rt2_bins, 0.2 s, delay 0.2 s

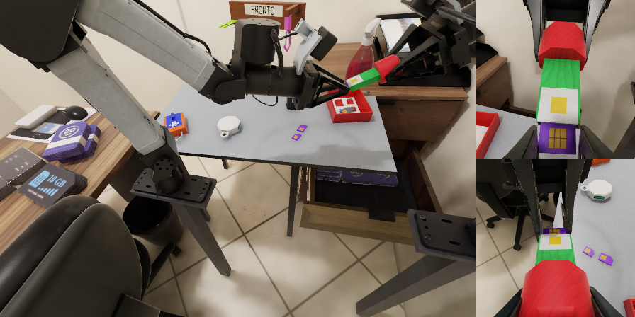R 209 -130 218, -19 82 -55, 98 21 -3, 40. L 189 -47 193, 27 -94 -22, -96 -29 5, 29. Camera -241 4 438, 62 29 -73, 28 -95 -14

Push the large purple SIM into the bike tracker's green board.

0 128 128 128 128 128 128 169 128 130 127 128 128 128 158
